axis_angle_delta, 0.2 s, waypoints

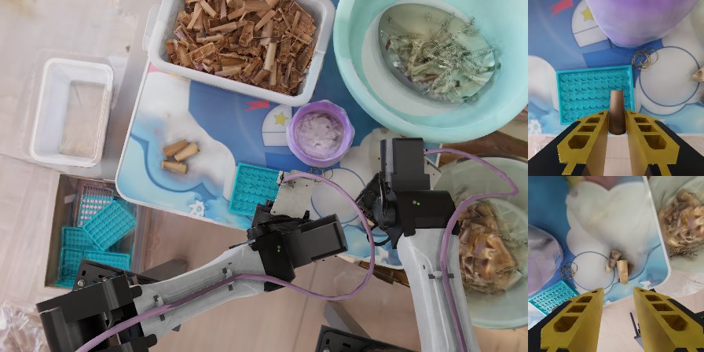R 273 -160 96, 8 -4 -100, -40 -92 0, 37. L 225 -4 53, 41 1 -91, 1 -100 -1, 20. Camera 196 27 963, 9 2 -100, 26 -96 0

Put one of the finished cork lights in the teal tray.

right position: 0.0 0.0 0.0; rotation: 0.30 -0.39 0.87 0.3; gripper: 3.7
left position: 0.2 -0.1 0.0; rotation: 0.20 -0.59 0.78 1.7; gripper: 0.9
